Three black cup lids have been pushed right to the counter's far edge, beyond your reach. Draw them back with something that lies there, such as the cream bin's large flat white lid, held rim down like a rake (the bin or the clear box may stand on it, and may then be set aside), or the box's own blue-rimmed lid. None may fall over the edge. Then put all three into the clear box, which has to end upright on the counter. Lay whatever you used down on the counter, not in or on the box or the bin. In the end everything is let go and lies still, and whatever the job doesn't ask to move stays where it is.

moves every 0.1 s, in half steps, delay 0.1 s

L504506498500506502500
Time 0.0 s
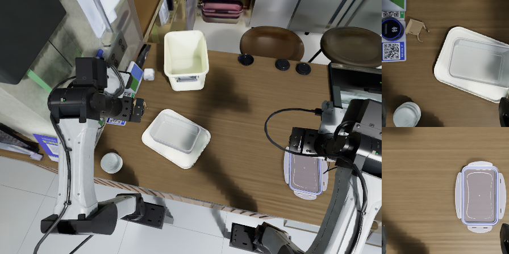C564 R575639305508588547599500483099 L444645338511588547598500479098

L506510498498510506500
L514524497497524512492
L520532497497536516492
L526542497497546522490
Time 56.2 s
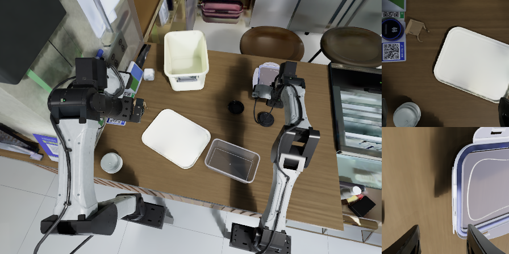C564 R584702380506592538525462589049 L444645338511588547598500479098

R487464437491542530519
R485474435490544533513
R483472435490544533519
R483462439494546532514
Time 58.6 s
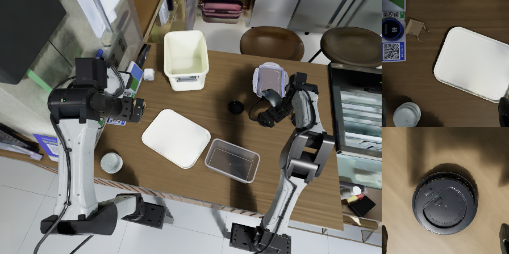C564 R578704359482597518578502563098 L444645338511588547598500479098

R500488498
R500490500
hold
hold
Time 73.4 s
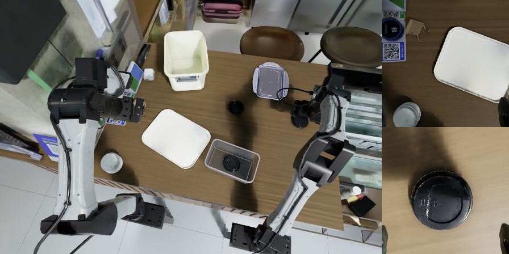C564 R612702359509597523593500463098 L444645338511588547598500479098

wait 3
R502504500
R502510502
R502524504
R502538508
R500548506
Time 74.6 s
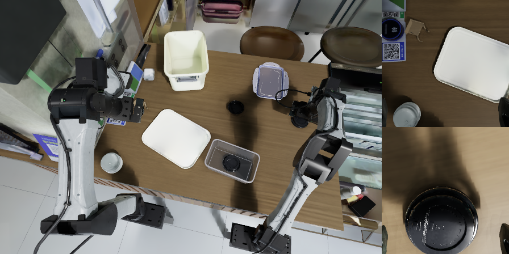C564 R613710362510597524593500463098 L444645338511588547598500479098

R494534496
R494522496
R492522492
R492522492494500502495
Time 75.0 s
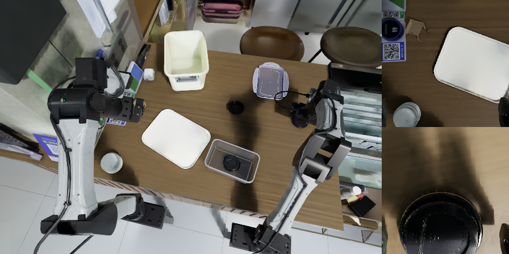C564 R613712363510596525593500463098 L444645338511588547598500479098

R492522490494500502495
R492520492494500502490
R492512494496500502490
R494510494498500502490
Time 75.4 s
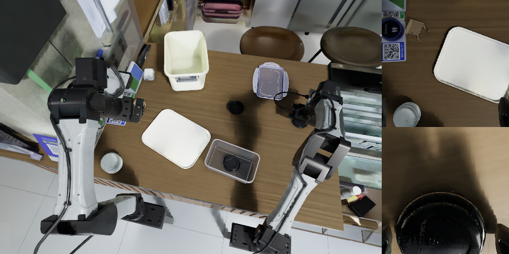C564 R613714362509597524593500463086 L444645338511588547598500479098

R494508494498500500490
R494508494498500500490
R496504496498500500490
R496506494498500500490
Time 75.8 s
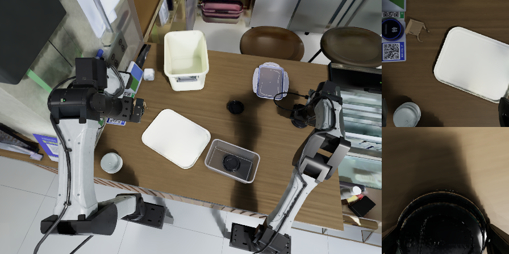C564 R613714362509597524593500463072 L444645338511588547598500479098

R496504494498500500490
R498504494498500500495
R498504494496500500495
R496472496500500498495
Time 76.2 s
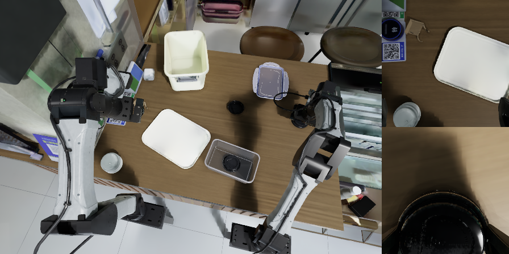C564 R613714362509597524593500463072 L444645338511588547598500479098

R496438498506502496505
R488394495512502493500
R482350493518502491500
R488356509521502489500
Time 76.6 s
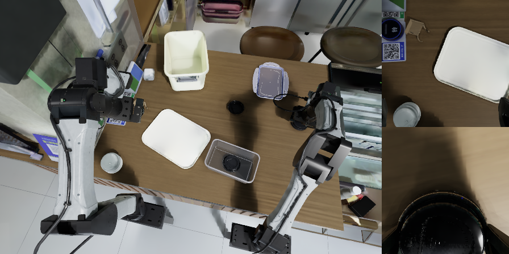C564 R611710358507598520593501463072 L444645338511588547598500479098

R474368505521502489500
R455400488516502493500
R441416477510502496500
R437420477512504495500
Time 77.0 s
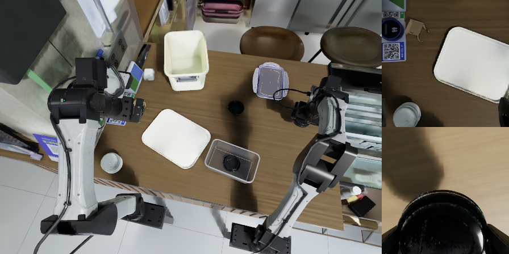C564 R604698354508597524593501464072 L444645338511588547598500479098

R435420475512504495500
R435426471512506495500
R457436486512506493500
R457438486512506493500
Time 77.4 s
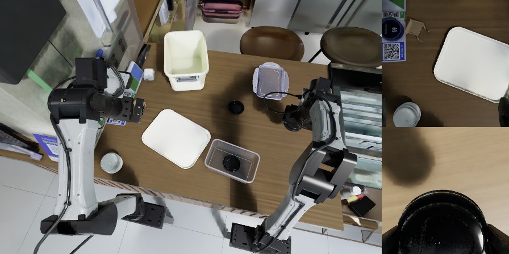C564 R592693348508597523593501464072 L444645338511588547598500479098

R451440480512506495500
R439436471512506495500
R453436484514504495500
R453440484514506495500
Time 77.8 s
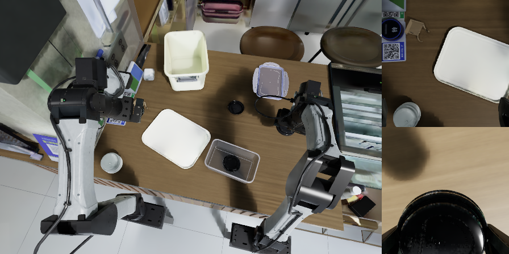C564 R583689342508597523594501465072 L444645338511588547598500479098

R449450476512506497500
R434452469510506498500
R453450482512506497500
R453458482512506497500
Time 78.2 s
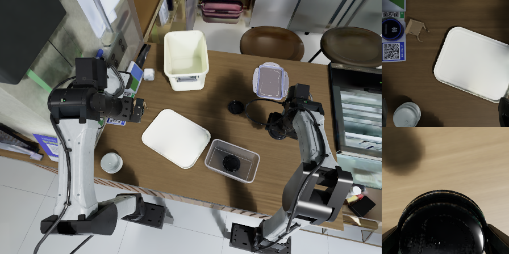C564 R573687337507597523594501465072 L444645338511588547598500479098

R449470474510508498500
R434476467510506498500
R451470482514506497500
R453470484514508497500
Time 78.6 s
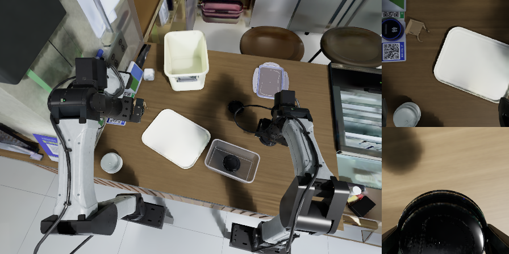C564 R563688330507598521594501466072 L444645338511588547598500479098

R449476480512508497500
R435480473512508497500
R451476484512508497500
R453476484514510497500
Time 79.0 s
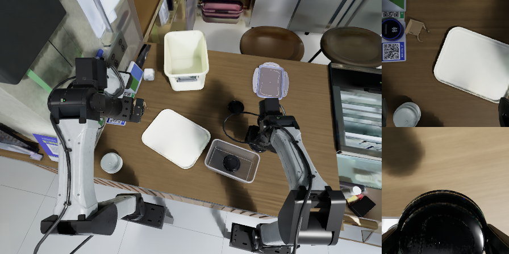C564 R553689324507598520594500466072 L444645338511588547598500479098

R449480480512510497500
R435482471510508498500
R451478484512510499500
R459478486512510499500
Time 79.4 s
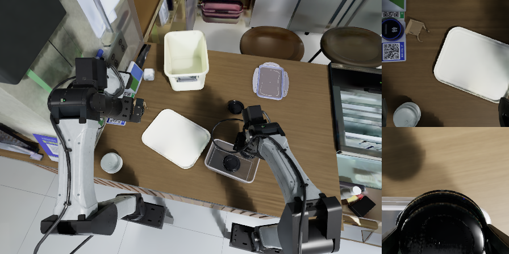C564 R543691318508598520594499467072 L444645338511588547598500479098

R463480486510510498500
R459482486510508498500
R465480490510508500500
R476480493510510500500
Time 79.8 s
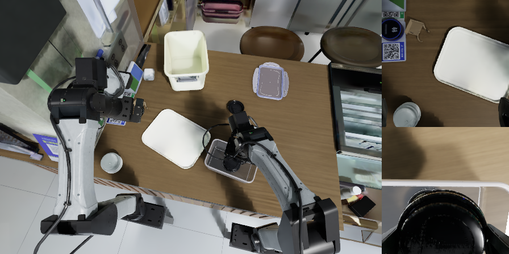C564 R536692314509598519594498466072 L444645338511588547598500479098

R480476497510510500500
R484476499512508499500
R484476501512506499500
R486476501510506500500
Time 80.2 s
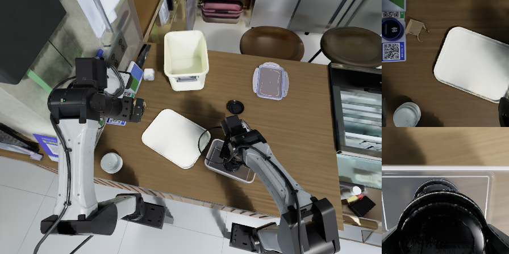C564 R533693312510598519593498464072 L444645338511588547598500479098

R486476503510506500500
R486476503510506500500
R490476504510504500500
R494476508510504500500
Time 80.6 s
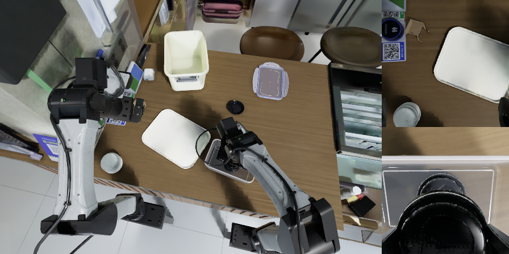C564 R530693311510598519593498464072 L444645338511588547598500479098

R498476510512504499500
R498476510510504500500
R498476508510504500500
R498476510510504500500
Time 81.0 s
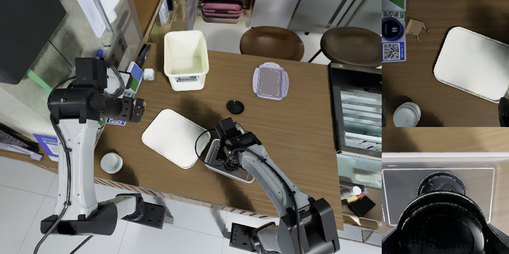C564 R530693311511598519593497463072 L444645338511588547598500479098

R499476512510502502500
R499482512508502502500
R498486510506500502500
R498490508
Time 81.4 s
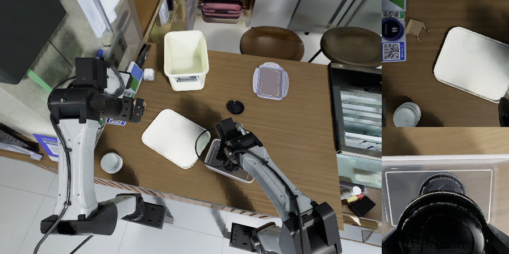C564 R531691311511597522593498462072 L444645338511588547598500479098

R496490508
R498492506
R498496504
hold
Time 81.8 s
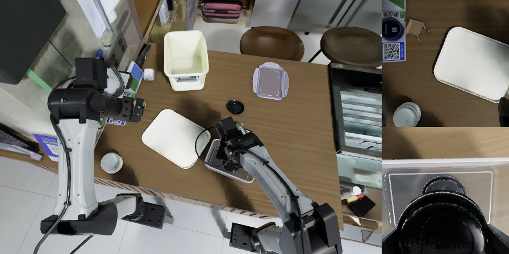C564 R530690312511597523593499462072 L444645338511588547598500479098

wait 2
R500512500
R500522498
R498550496
R501580488
R505598478490498496500
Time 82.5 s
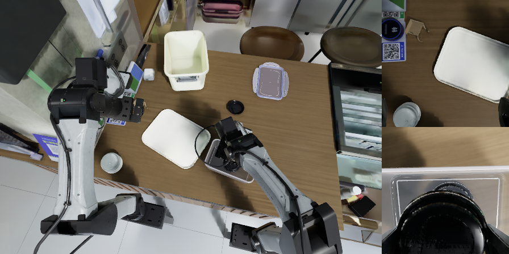C564 R529693314508596528593503462072 L444645338511588547598500479098

R505602474488498495500
R505592474486498495500
R507576474488498495500
R507556476488500495500
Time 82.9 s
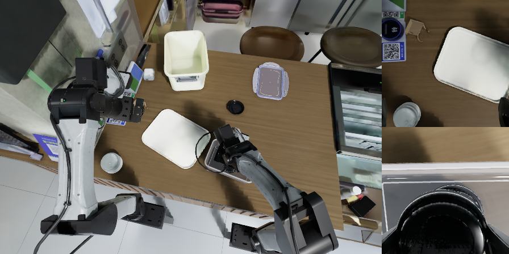C564 R529704314509596528593502463072 L444645338511588547598500479098

R507546476490500494500
R507538478490500494500
R507536478490500496500
R507534478490500496528
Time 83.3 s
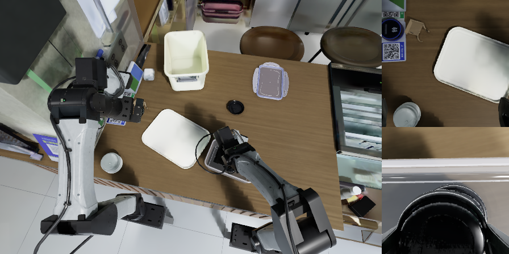C564 R529705313509596527593502463072 L444645338511588547598500479098

R507534478490500496528
R507532478490500496515
R507532478490500496500
R507526482492500496500
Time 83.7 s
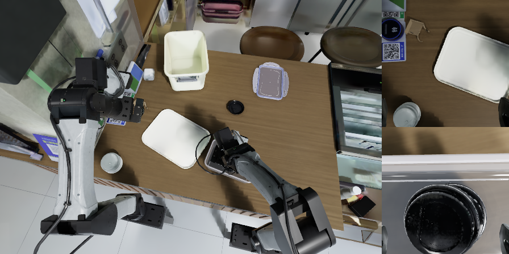C564 R530708312510596525593500463098 L444645338511588547598500479098

R502514490
R500494496
R500480500
R500444504
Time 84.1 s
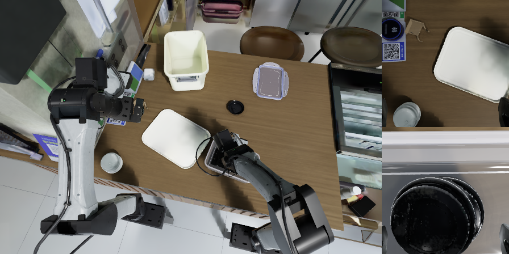C564 R530709310511597522593498463098 L444645338511588547598500479098

R497408514
R495388556512500505500
R498388586518500507500
R505420598514498505500
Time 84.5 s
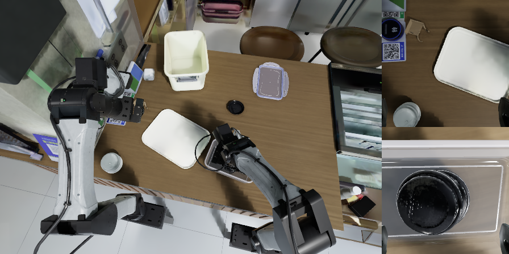C564 R530696314511597522593498463098 L444645338511588547598500479098

R515456595508498502500
R518480591
R513484565
R513484569504494502500
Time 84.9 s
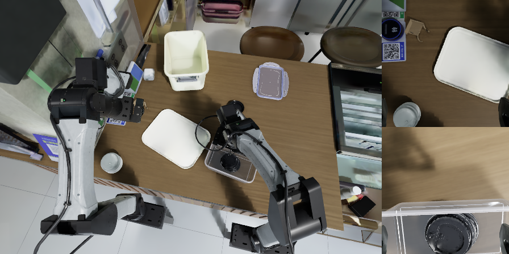C564 R532693327512597523592498461098 L444645338511588547598500479098

R512486578506494502500
R517490593506496502500
R513490571
R514490573504496502500
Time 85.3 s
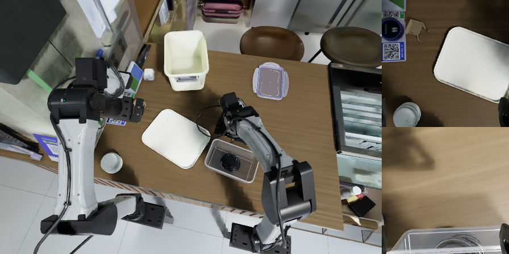C564 R534694338513596524592497462098 L444645338511588547598500479098

R514490581506496502500
R517494595506496502500
R515498569
R515498569
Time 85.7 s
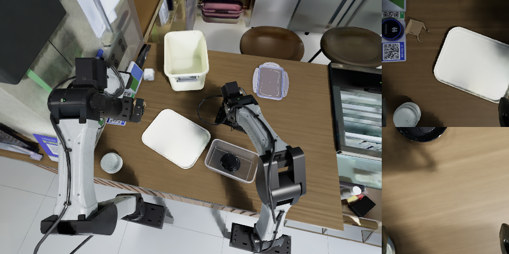C564 R535695351513596526592498462098 L444645338511588547598500479098

R516496577
R519498593506496502500
R519500569
R517504559
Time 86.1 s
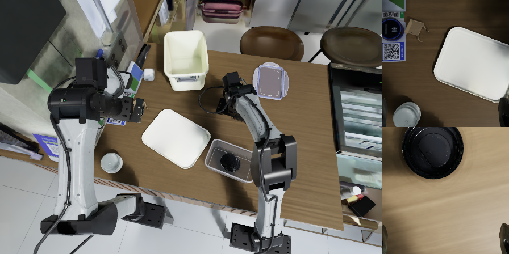C564 R537697363513595527592498462098 L444645338511588547598500479098

R515502555
R515502557
R516504547
R516502539
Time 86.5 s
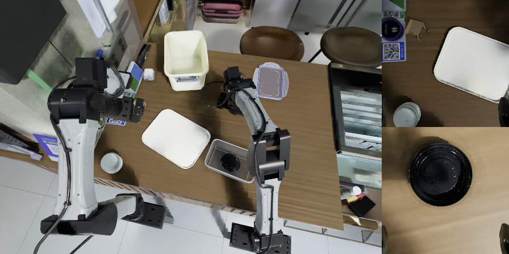C564 R538700370513595527593498463098 L444645338511588547598500479098

R514498535504498502500
R511494525
R511496521
R513496521
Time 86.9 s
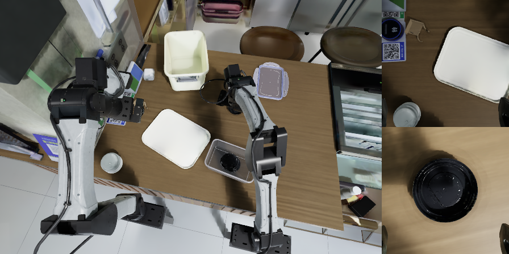C564 R538701373513595528593498463098 L444645338511588547598500479098

R513500523
R515502523
R515502523
R515498517
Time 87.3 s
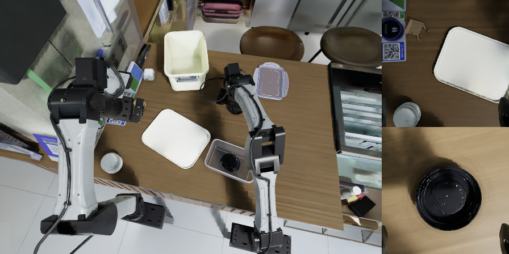C564 R538702376513595528593498463098 L444645338511588547598500479098

R513494513
R512490509
R512490509
R512492509
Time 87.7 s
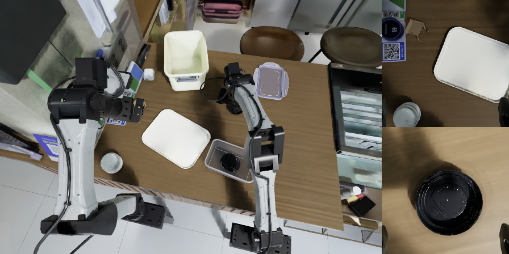C564 R538702376513595528593498463098 L444645338511588547598500479098

R512492509
R510494508
R504498504
hold
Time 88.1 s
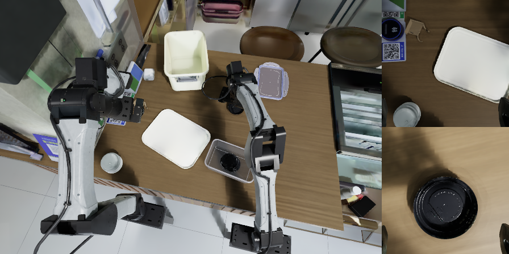C564 R540701377513595529593499463098 L444645338511588547598500479098

hold
hold
hold
hold
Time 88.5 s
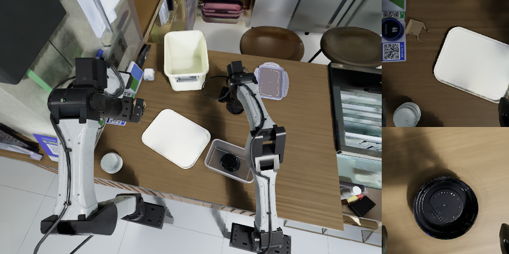C564 R540701378512595529593499463098 L444645338511588547598500479098

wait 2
R500502498
R500504498
R502520496
R502538496
R506550492
R506548494
R508542498
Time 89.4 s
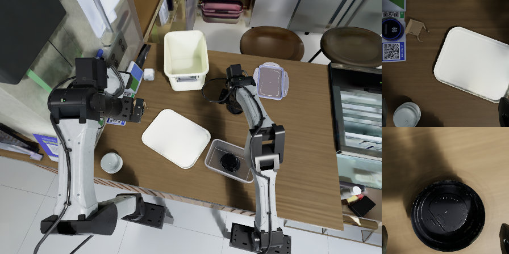C564 R540706379512594530593500463098 L444645338511588547598500479098

R510546498
R510546494494500498500
R510542492494500498500
R510532490494500498500
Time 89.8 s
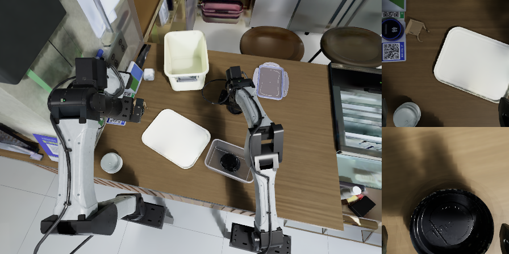C564 R540710380512594531593500464098 L444645338511588547598500479098

R510526492
R510522492496502500495
R510522492496502500495
R510518492496502500490
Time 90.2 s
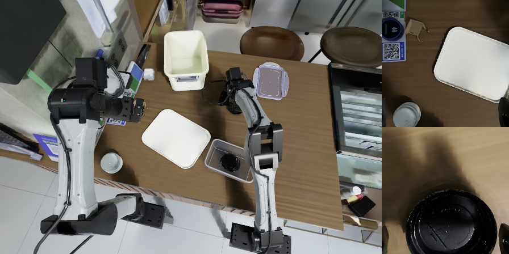C564 R540711380512594531593500464094 L444645338511588547598500479098

R508518490496502498490
R508518490496502498490
R508518490496500500490
R508514492496500500490
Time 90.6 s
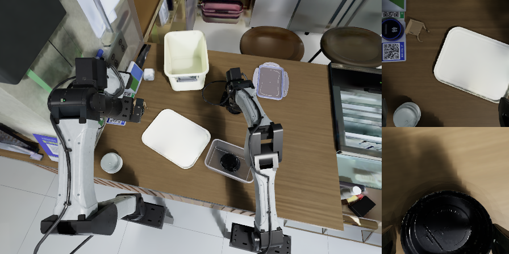C564 R540713379512595530593499464078 L444645338511588547598500479098

R506506494498500500490
R502500498500500500490
R500502498500500500490
R500500498498500500495
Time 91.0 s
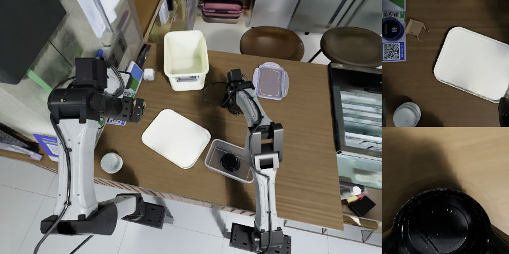C564 R541713379512595529593499464073 L444645338511588547598500479098

R500500498498500500495
R500470500504500500495
R498438500508500500505
R498392490510500502500
R495348484516500501500
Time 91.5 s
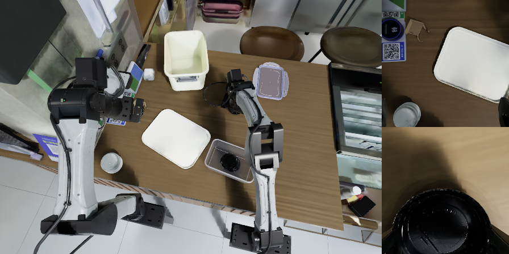C564 R541713377513596526593498464073 L444645338511588547598500479098

R494354500522500503500
R487344483524500505500
R484354451518500503500
R478376427510500504500
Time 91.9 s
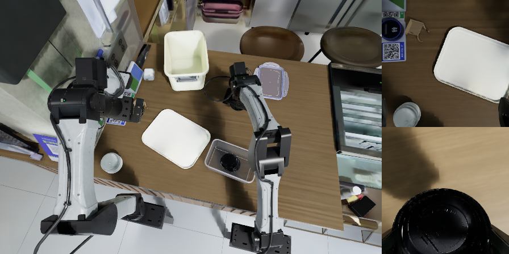C564 R542695372512594531593500464073 L444645338511588547598500479098

R479388429512500505500
R472406427510500506500
R474432449508500506500
R471452445506502506500
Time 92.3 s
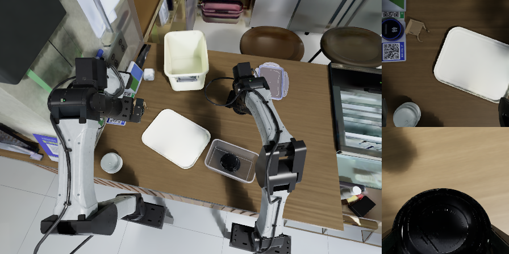C564 R541684361511594532593501464073 L444645338511588547598500479098

R471466431506502504500
R468468417506502504500
R471458447510502506500
R476460451512504505500
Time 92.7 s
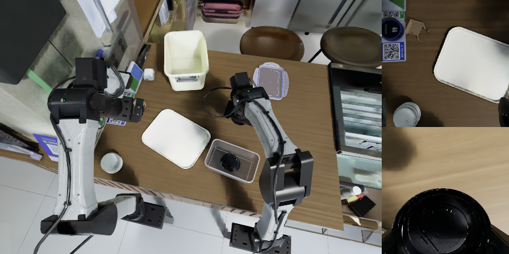C564 R538684349510595529594501465073 L444645338511588547598500479098

R477472441510504504500
R472482421504502504500
R475474445508502504500
R477472447510504504500
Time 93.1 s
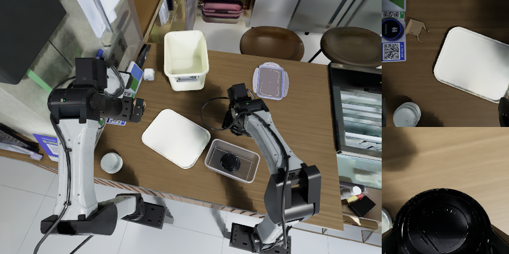C564 R536685337509596528594501465073 L444645338511588547598500479098

R479478439510504504500
R476482423508504504500
R479478447508504504500
R482484455506506502500
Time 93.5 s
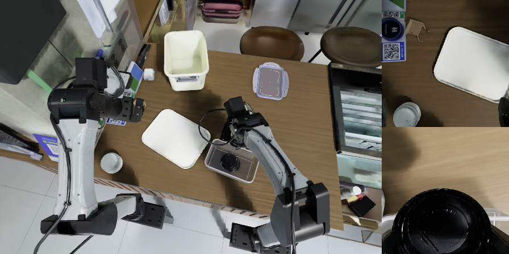C564 R533686326508596527594502465073 L444645338511588547598500479098

R484494455504506500500
R486498453502504500500
R488492461504504500500
R491488470506504500500
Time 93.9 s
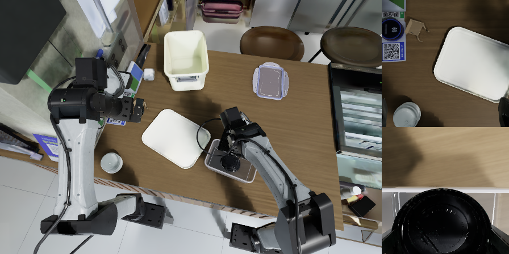C564 R532689318508597524594500465073 L444645338511588547598500479098

R491486480506504500500
R493486484506504500500
R493486488506504498500
R493486486506504498500
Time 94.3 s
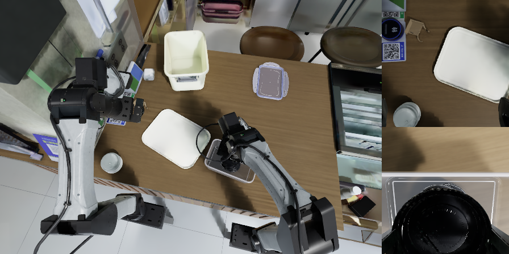C564 R531691314509597522593500464073 L444645338511588547598500479098

R493486488506504498500
R495488486504504498500
R495488486
R496486492506502498500
